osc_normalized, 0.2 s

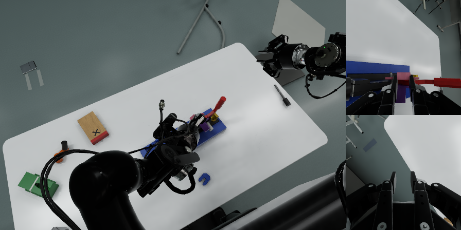R 484 -365 206, 70 5 -71, -63 51 -59, 29. L 409 -58 112, 53 -57 -63, 7 -71 70, 22. Camera 136 167 847, 40 -20 -89, -45 -89 0

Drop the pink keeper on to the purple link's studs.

[0.000, 0.000, 0.000, 0.000, 0.000, 0.000, 0.32, -0.017, -0.017, -0.025, 0.001, 0.037, -0.015, 1.00]
